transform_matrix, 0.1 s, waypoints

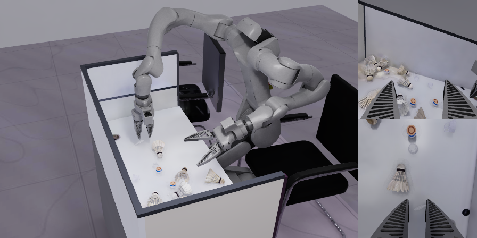R 484 -74 88, -1 -12 -99, 100 -1 -1, 42. L 362 246 197, 94 -3 -33, 8 -95 31, 119. Camera 846 1424 1231, -28 -78 -56, -94 34 0
right matrix: 0.014 1.000 -0.008 0.484 0.992 -0.015 -0.123 -0.074 -0.123 -0.007 -0.992 0.088; gripper: 0.042
left matrix: 0.322 0.076 0.944 0.362 0.317 -0.948 -0.032 0.246 0.892 0.309 -0.329 0.197; gripper: 0.119

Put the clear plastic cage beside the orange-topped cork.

right matrix: 0.017 1.000 0.004 0.468 0.995 -0.017 -0.097 -0.171 -0.097 0.006 -0.995 0.084
left matrix: 0.322 0.076 0.944 0.363 0.317 -0.948 -0.031 0.246 0.892 0.309 -0.329 0.198; gripper: 0.118
